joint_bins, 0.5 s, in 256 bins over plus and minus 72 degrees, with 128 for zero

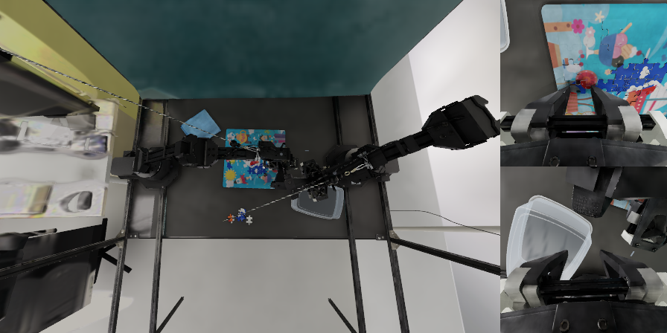R joints 22 -14 44 -1 61 6, -83 -237 104, 2 -1 -100, 96 28 1, 51. L joints -1 58 -50 1 83 92, 2 -125 17, 1 0 -100, 4 100 0, 33. Camera -156 -10 807, 20 2 -98, 0 -100 -2

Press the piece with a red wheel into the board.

128 128 128 128 128 128 211 129 135 116 128 133 129 101
